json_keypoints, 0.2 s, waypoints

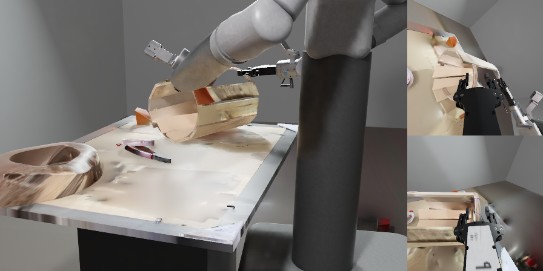R 250 -334 201, 85 -52 -12, -51 -85 9, 46. L 413 -124 199, 31 -92 -23, -50 -36 79, 45. Camera 78 1246 379, 19 -95 -24, -98 -20 0
{"right": {"points": [148.2, -271.2, 216.0, 266.5, -305.5, 198.2, 232.7, -361.7, 204.0]}, "left": {"points": [376.1, -13.3, 226.0, 396.8, -135.9, 224.5, 429.3, -112.3, 172.8]}}

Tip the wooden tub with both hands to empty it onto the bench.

{"right": {"points": [136.1, -264.3, 228.3, 254.4, -298.4, 210.1, 220.8, -354.6, 215.7]}, "left": {"points": [371.1, -1.6, 240.0, 391.5, -124.4, 238.6, 424.3, -100.6, 186.6]}}
